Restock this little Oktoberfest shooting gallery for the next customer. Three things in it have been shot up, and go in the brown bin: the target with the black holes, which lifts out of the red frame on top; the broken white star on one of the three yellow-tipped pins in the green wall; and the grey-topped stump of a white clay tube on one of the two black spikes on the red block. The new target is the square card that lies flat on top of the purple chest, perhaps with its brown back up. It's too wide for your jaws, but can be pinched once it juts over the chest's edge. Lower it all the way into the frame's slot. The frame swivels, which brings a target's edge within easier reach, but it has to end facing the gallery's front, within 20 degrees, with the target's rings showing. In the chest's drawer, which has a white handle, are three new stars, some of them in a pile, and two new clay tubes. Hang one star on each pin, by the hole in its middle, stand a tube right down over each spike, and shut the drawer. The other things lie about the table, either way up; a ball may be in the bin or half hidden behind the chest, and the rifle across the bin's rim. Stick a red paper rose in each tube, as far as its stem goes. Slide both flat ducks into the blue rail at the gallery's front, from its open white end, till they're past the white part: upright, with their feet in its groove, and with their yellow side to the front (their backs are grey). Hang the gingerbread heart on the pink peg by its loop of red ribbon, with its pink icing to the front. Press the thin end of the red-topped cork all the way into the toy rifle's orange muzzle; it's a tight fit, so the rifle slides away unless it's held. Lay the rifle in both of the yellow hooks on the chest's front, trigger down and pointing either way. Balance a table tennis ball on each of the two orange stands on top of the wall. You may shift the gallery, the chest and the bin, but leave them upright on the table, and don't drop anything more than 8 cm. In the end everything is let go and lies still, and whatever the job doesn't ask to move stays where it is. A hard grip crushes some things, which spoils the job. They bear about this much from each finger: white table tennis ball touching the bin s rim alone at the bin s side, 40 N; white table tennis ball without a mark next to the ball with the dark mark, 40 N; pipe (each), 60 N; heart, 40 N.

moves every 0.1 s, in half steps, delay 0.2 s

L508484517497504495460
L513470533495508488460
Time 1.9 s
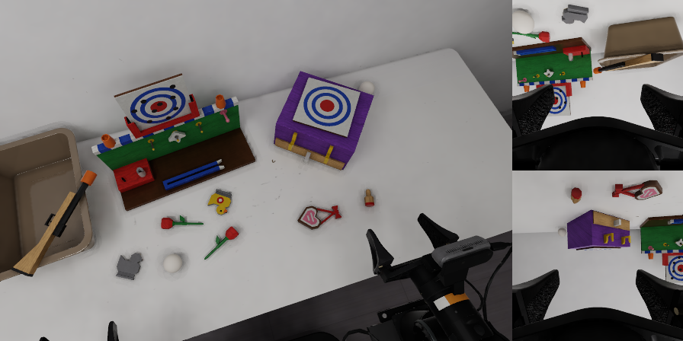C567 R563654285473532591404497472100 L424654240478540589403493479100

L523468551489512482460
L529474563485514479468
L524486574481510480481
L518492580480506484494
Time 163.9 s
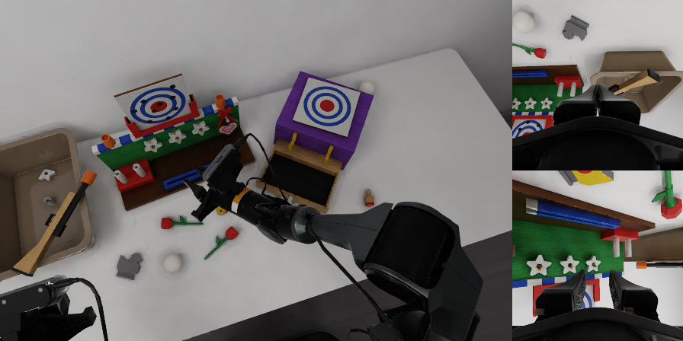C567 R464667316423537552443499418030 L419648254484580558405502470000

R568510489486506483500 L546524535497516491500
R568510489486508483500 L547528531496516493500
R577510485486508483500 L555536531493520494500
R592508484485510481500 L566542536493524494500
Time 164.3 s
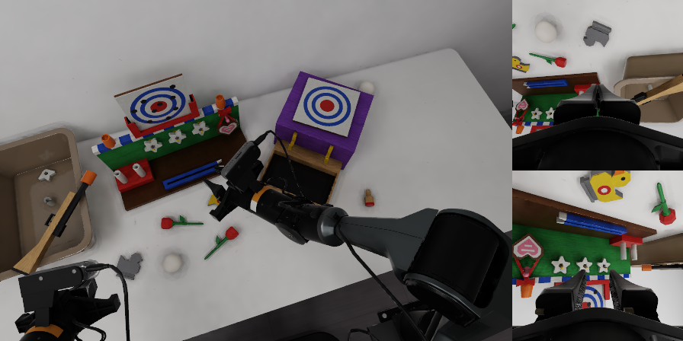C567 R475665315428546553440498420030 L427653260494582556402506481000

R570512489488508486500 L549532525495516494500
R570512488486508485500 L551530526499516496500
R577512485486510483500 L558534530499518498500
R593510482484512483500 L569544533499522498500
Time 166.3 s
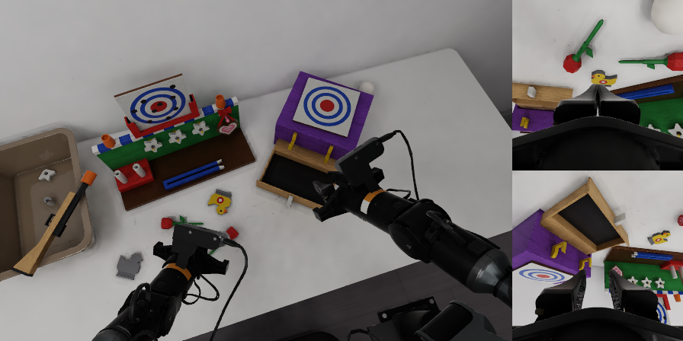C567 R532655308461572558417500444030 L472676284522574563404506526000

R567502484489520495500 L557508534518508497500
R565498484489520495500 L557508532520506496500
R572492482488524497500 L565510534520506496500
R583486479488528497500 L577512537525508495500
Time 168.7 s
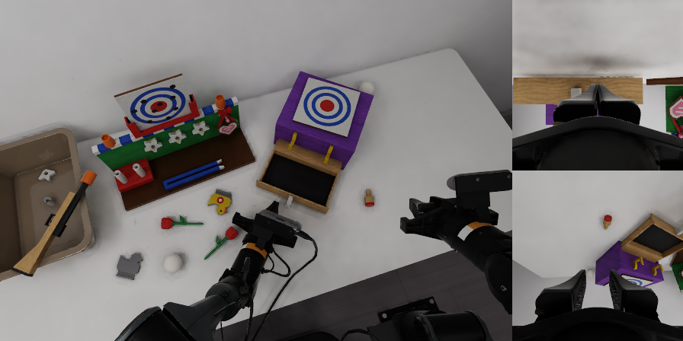C567 R573646293497578562400502492030 L510688306535543583408501539000

R499516489492502500500 L504500501
R500514492494500500500
R502510494
R501504498
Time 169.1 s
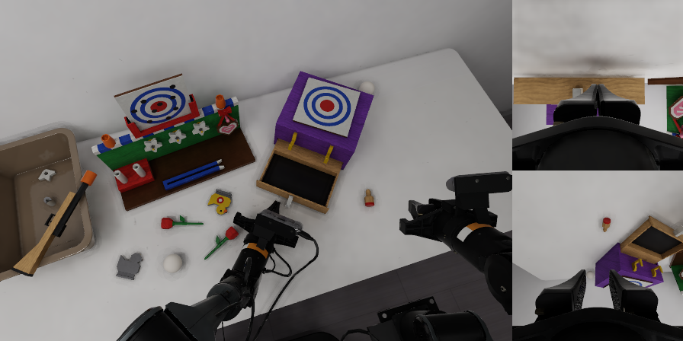C567 R573647292496580561400501492030 L510688306535542583408501539000

hold
hold
hold
L506500521
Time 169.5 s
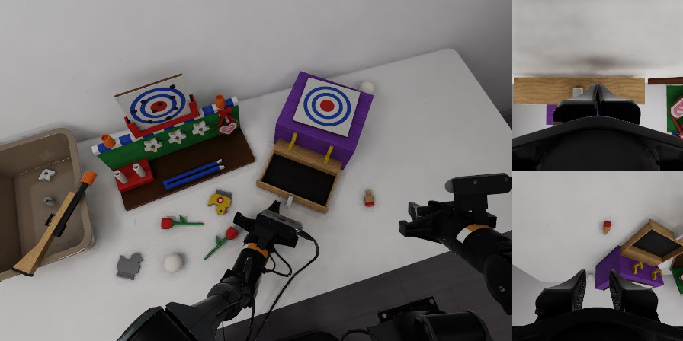C567 R573647292497580560400502492030 L511688306535542583408501539000

L513498541
L521500563
L523502576
L511506553
L513506554
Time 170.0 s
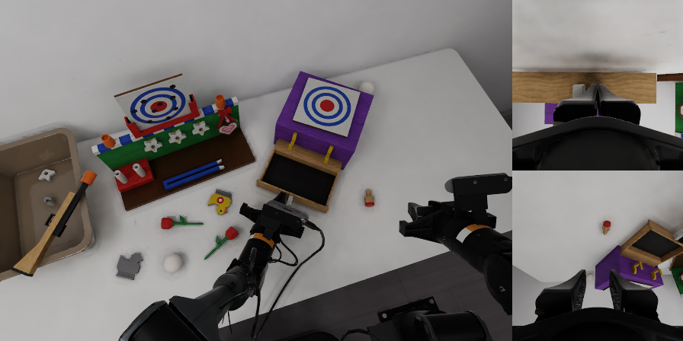C567 R573647292496580560400502492030 L515687313536540584408501539000

L519504564
L512504551
L511504553
L513502554
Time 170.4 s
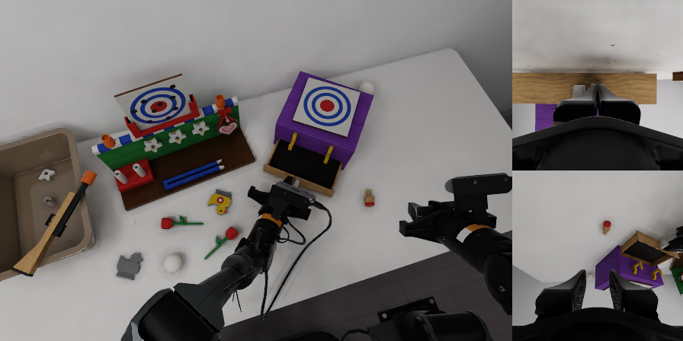C567 R573647292496580560400502492030 L518688321536541584408501540000

L513502554
L509502547
L507502540
L504504535
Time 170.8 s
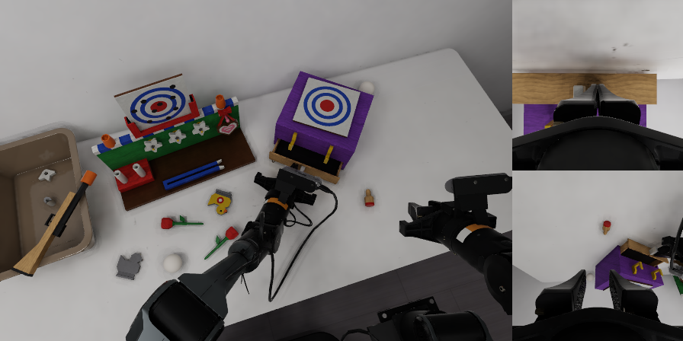C567 R573647292496580560400502492030 L522688330536541584408501540000

L504502530
L499504523
L499504518
L499504518
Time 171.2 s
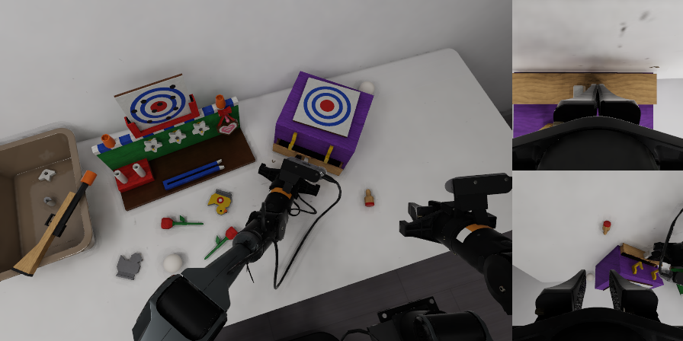C567 R573647292496580560400502492030 L525688335536541584408501540000

L498502520
L500502521
L497502516
L495504511
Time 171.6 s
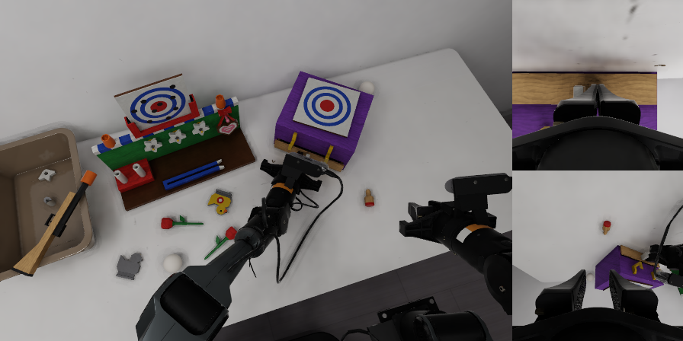C567 R573647292496580560400502492030 L526688338536541584408501539000

L494504507
L494502507
L494502507
L494502507
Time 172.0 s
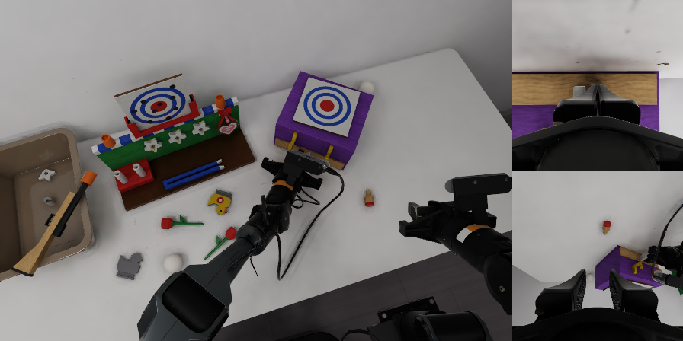C567 R573647292496580560400502492030 L526688339536542583408500540000

L494502507
L494502507
L494502507
L494502507
L494502507
L494502507
L492502506
L494502507
L486496483
L480490461499502502500
L463486441
L455474434498500499500
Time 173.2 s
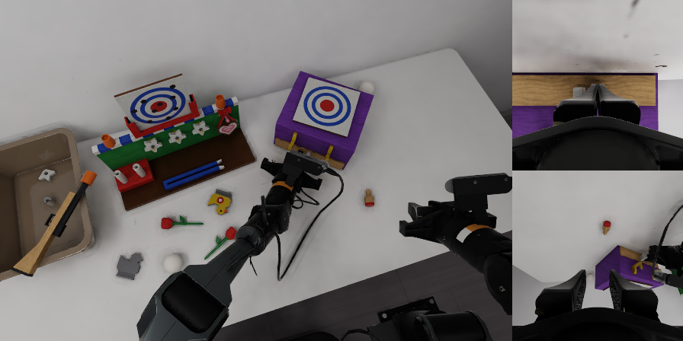C567 R573647292496580560400502492030 L525688338536543583408500539000

L463472447
L454476457494500500500
L438480463491500503500
L423486463486500506500
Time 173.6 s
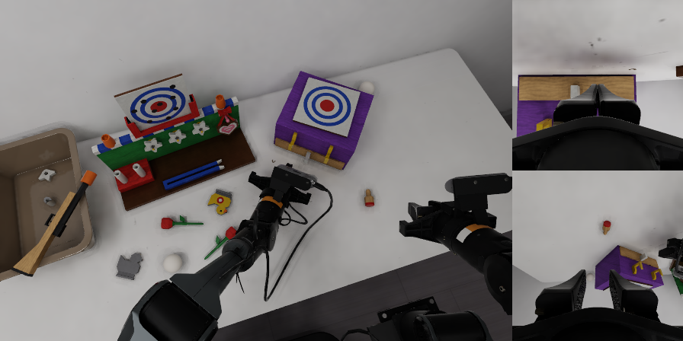C567 R573647292496580560400502492030 L519687329534545583408500539000

L438490477490498505500
L437492475488498505500
L431492465484498506500
L423492458481500507500
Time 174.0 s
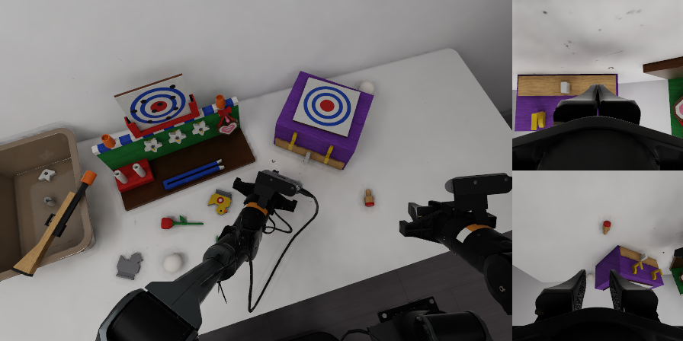C567 R573647292496580560400502492030 L510684324533549580408499539000

L417490457481498507500
L416490454481498507500
L419490451481498509500
L420490447479496508500
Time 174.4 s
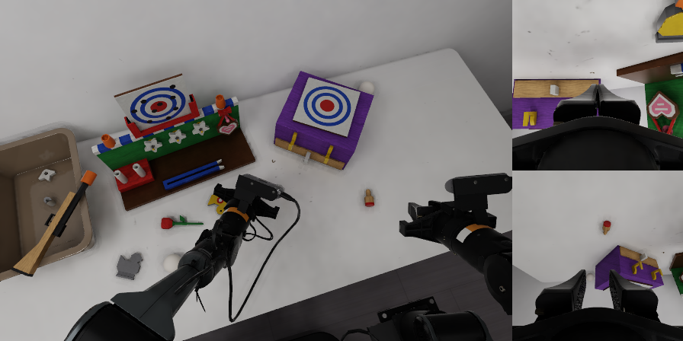C567 R573647292496580560400502492030 L499682318531556577408499538000

L420490445479494508500
L426492447479494506500
L444496458484496506500
L453500461486496504500
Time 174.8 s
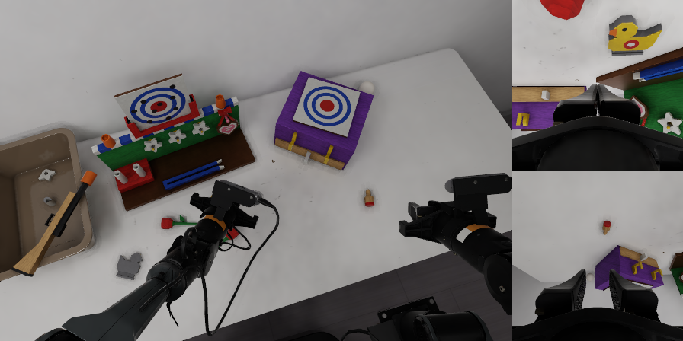C567 R573647292496580560400502492030 L486679310527565571407499536000

L459504463488496505500
L463506464489496503500
L465506469489496503500
L469504472489496503500
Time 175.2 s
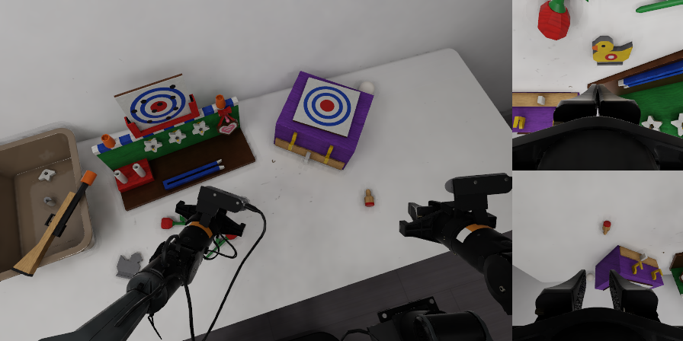C567 R573647292496580560400502492030 L480679305524569568406499535000

L472504475491496502500
L474504476493496502500
L476504476493496502500
L475504478493498504500
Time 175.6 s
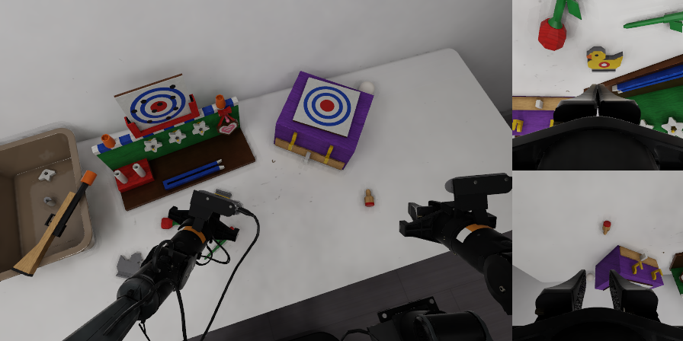C567 R573647292496580560400502492030 L476679302523572566406500533000

L477502481493496502500
L482504484493498502500
L485504487
L487504488
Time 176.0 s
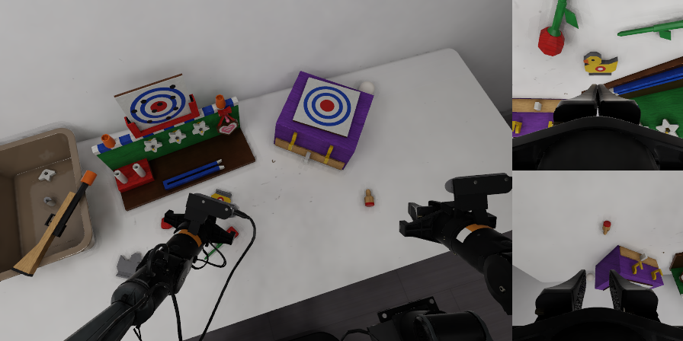C567 R573647292496580560400502492030 L474679300522573565405500532000

L486502490
L488502490
L490504491
L493504494
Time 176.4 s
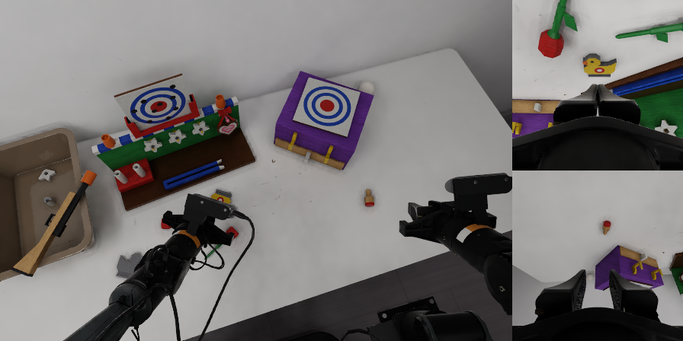C567 R573647292496580560400502492030 L474679299522574564405500532000

L497502497
hold
hold
L500500500500500500540
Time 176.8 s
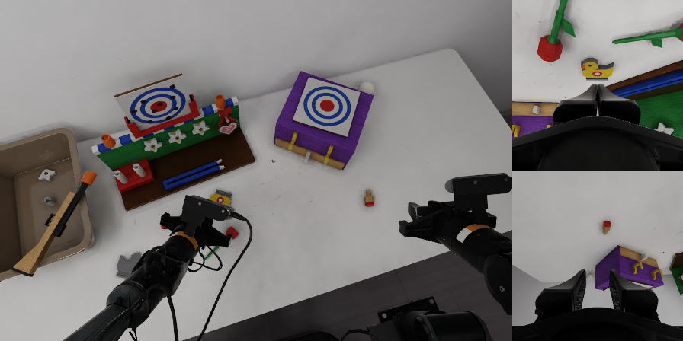C567 R573647292496580560400502492030 L473679298521575563405500532000

L500500500500500500540
L500500500500500500540
L500500500500500500534
L500500500500500500520
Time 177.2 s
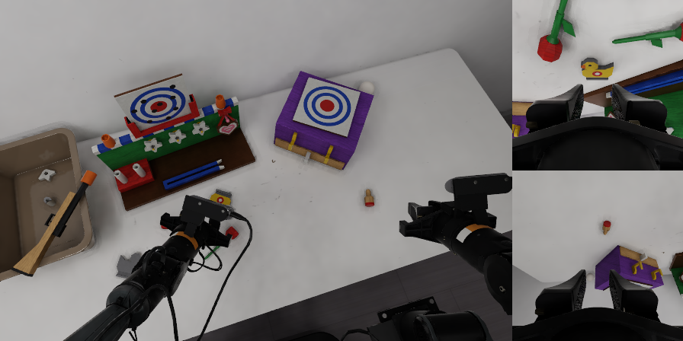C567 R573647292496580560400502492030 L473679298521575563405500532032

L500500500500500500507
hold
hold
hold
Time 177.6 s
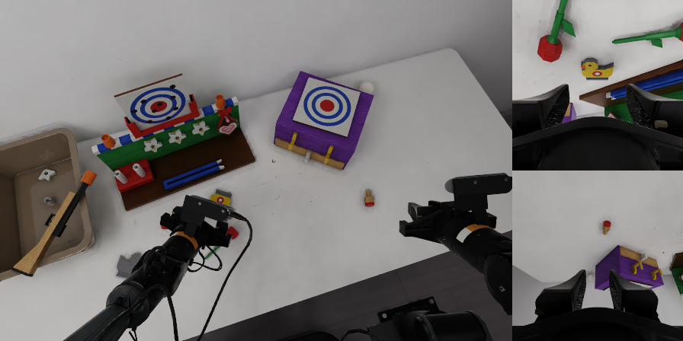C567 R573647292496580560400502492030 L473679298521575563405500532065

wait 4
L506514514
L510530528
L513542539502500499500
L516542544
L513528539
L513522535
L511518533
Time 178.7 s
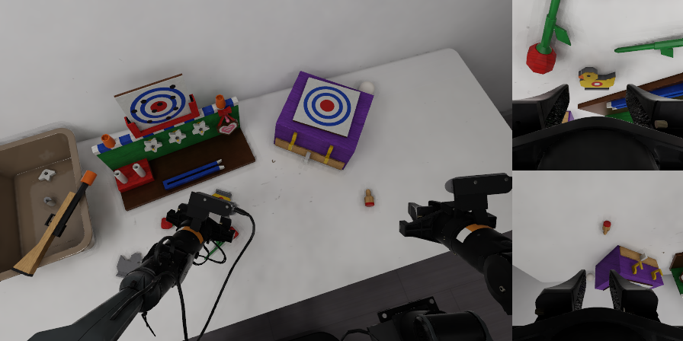C567 R573647292496580560400502492030 L474686302521576562405500532065

L510518530
L509516526
L508510521
L508508521
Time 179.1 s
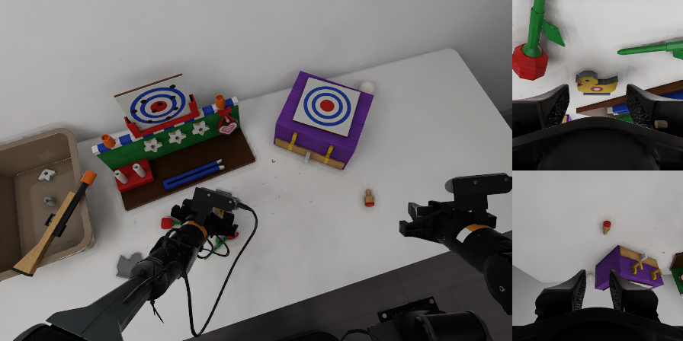C567 R573647292496580560400502492030 L475689306521575562405500532065

L508510521
L508510523
L508512521
L507506519
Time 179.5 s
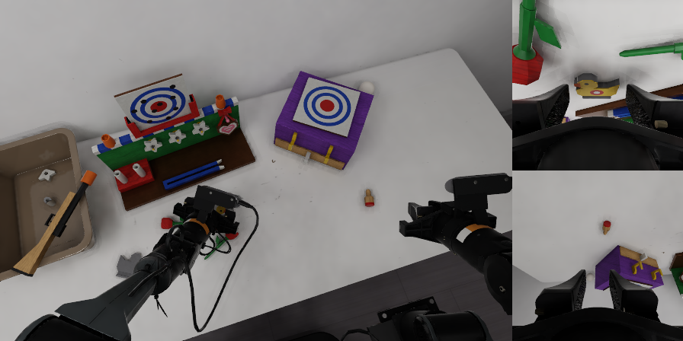C567 R573647292496580560400502492030 L476691307521575562405500532065

L506502514
L505500512
L505500512
L505500512
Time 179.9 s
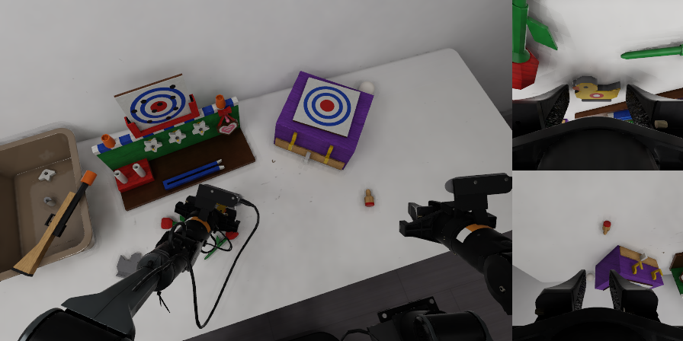C567 R573647292496580560400502492030 L476693308521575562405500532065

L505500512
L503498509
L503498505
hold
hold
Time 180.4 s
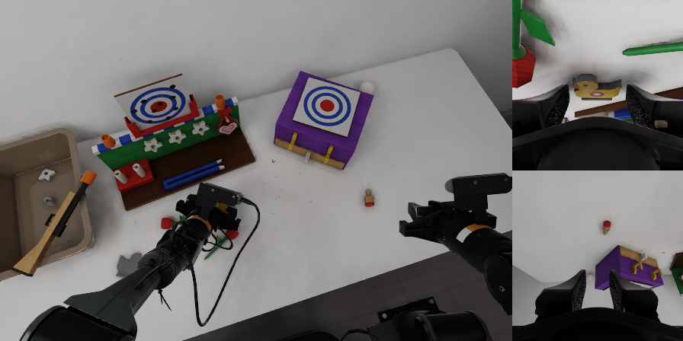C567 R573647292496580560400502492030 L476693310521574563405500532065

L500500500500500500492
L500500500500500500492
L500500500499500502485
L500500500500500500485
L501502498500500500485
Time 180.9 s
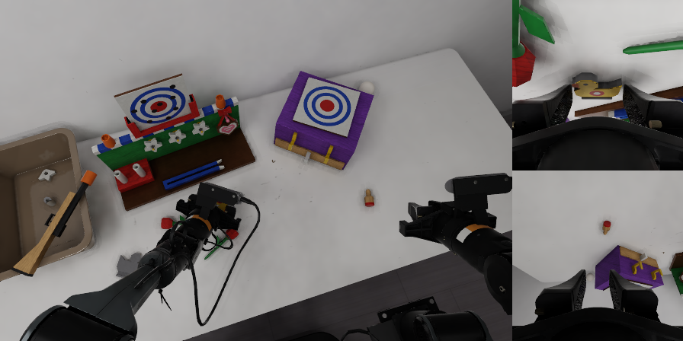C567 R573647292496580560400502492030 L476693310521574564405500532055

L501502498500500500485
L499502498500498500492
L501502498500500500492
L501502498500500500492
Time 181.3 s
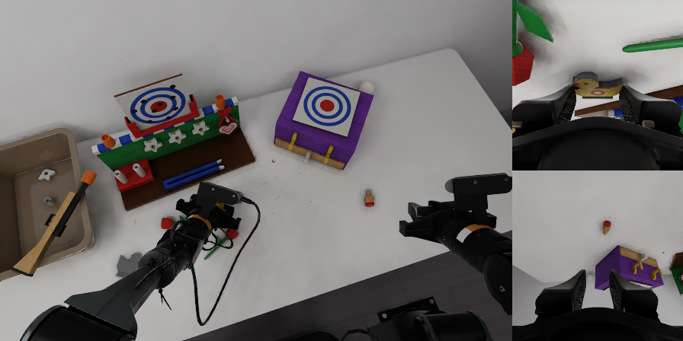C567 R573647292496580560400502492030 L476692310521574564405500532050

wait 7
L499476498
L497450497
L501438498497510510490
L506436502495520517490
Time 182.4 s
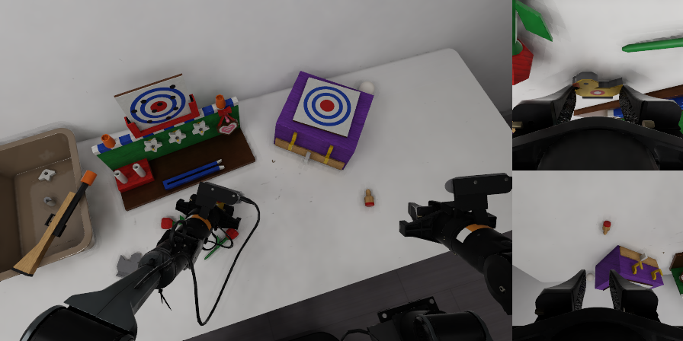C567 R573647292496580560400502492030 L476691310521574564405500531049

L511454505495528525490
L516466509495534530490
L519474508497540530490
L521478506497542530490
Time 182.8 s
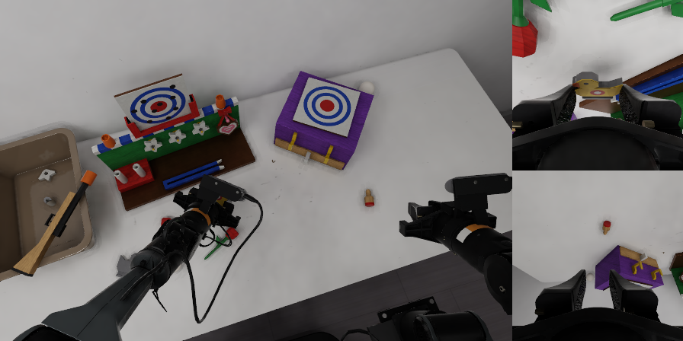C567 R573647292496580560400502492030 L477685310519578559409491541049

L520482504496540528490
L517486505498540529490
L516492503497540530490
L514494502497542532490
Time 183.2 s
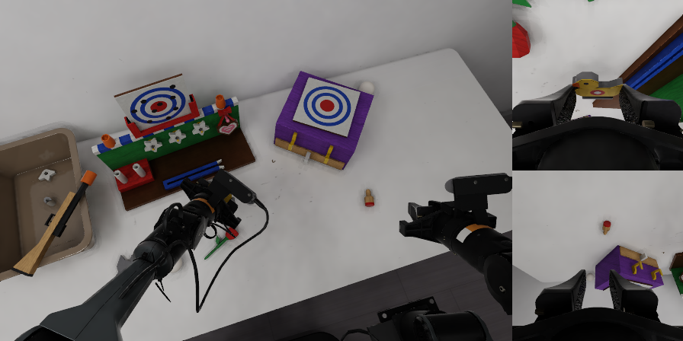C567 R573647292496580560400502492030 L479682311519582553423479560049

L512494503499540533490
L511492505499540533490
L509492505501540532490
L508492507501540532490
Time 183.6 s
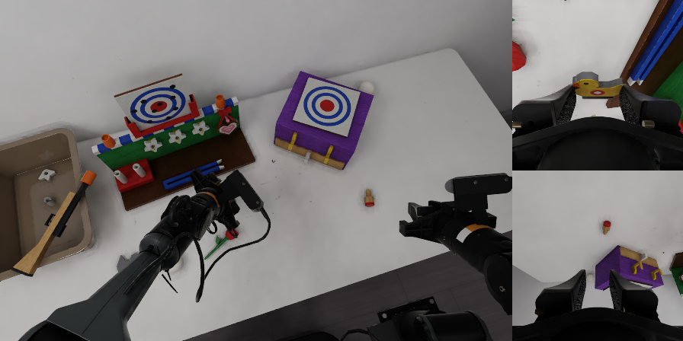C567 R573647292496580560400502492030 L481682311517586549440470574049

L507492506500540534490
L506492508500540534490
L503492509502540534490
L503492511502538534490
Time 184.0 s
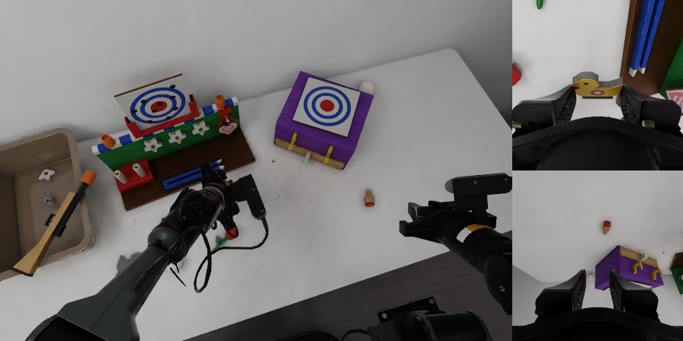C567 R573647292496580560400502492030 L482682312512588545467461586049

L502490513502538534490
L502490513502538534490
L502488515504538537490
L500490515504536537490
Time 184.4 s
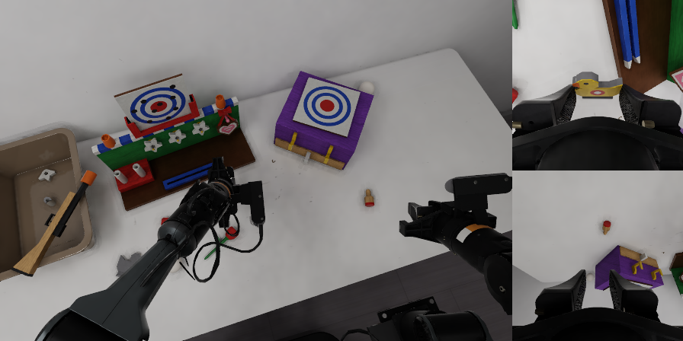C567 R573647292496580560400502492030 L482682314507589544491456590049

L499488516506536537490
L499488518506536537490
L499486523506536537490
L499486525506534537490
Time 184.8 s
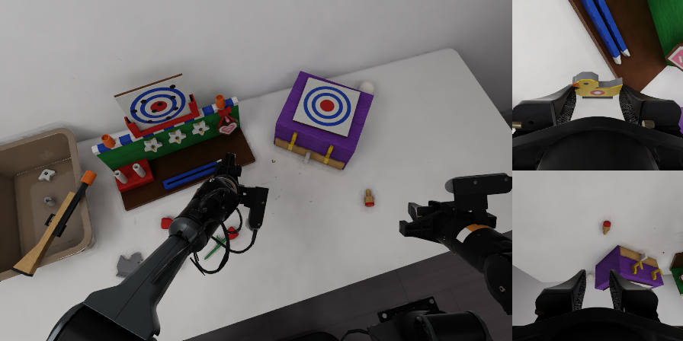C567 R573647292496580560400502492030 L482681316499589546522456587049

L499484525506534537490
L497484524507532540490
L498482527507532540490
L498482527507532540490
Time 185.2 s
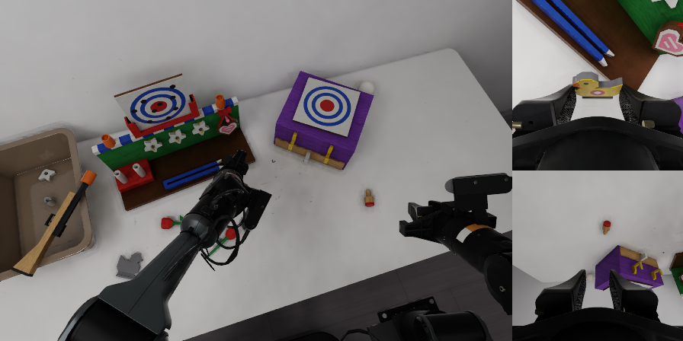C567 R573647292496580560400502492030 L482680320491587549547460579049

L500482529507532540490
L499482531508530542490
L499482531508530542490
L499482531508528542490
